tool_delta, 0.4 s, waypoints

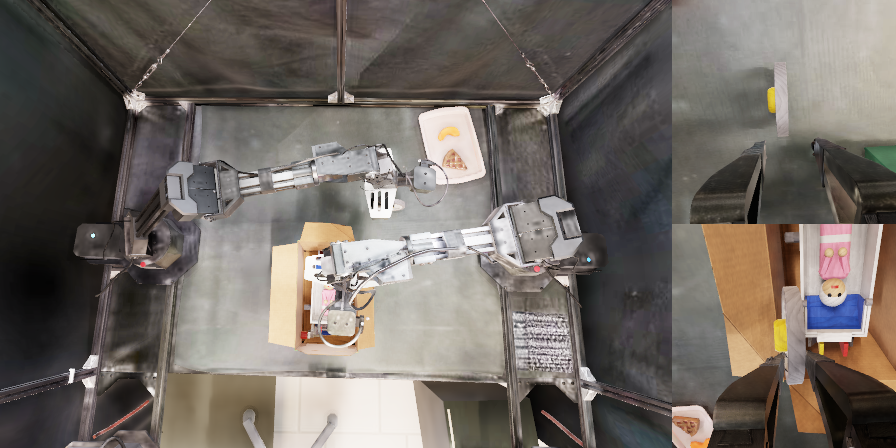R 23 774 65, 10 100 0, -99 10 8, 12. L 109 849 250, 25 97 -1, -3 0 -100, 34. Camera 987, -1 98 21, 100 1 0

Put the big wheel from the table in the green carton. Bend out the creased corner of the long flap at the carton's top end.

R502506511507500496488 L503493552500500500501
